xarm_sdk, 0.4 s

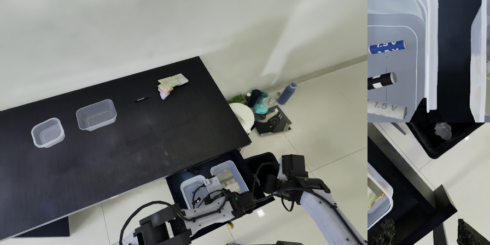R 230 -345 33, 20 -7 -98, -34 -94 0, 53. L 217 -114 -64, 37 15 -92, 35 -94 -1, 2. Camera 77 14 832, 49 -2 -87, -3 -100 1
right.set_servo_cartesian([229.8, -344.7, 32.9, 179.9, -12.4, -20.0])
right.set_gripper_position(479)
left.set_servo_cartesian([216.6, -114.4, -63.5, -179.5, -23.8, 20.5])
left.set_gripper_position(17)

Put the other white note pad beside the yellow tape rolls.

right.set_servo_cartesian([229.7, -344.7, 32.8, 179.9, -12.4, -20.0])
right.set_gripper_position(490)
left.set_servo_cartesian([219.2, -108.0, -90.9, -177.8, -23.9, 19.8])
left.set_gripper_position(0)
